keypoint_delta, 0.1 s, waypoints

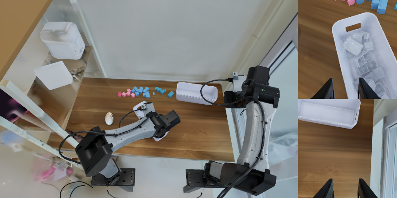R 329 654 387, 0 89 46, 100 1 0, 28. L -38 800 369, -33 72 61, 93 12 36, 28. Camera 926, -2 85 52, 100 3 0

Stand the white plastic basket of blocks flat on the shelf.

R498500501498500500507499499 L542484497495489510497495502
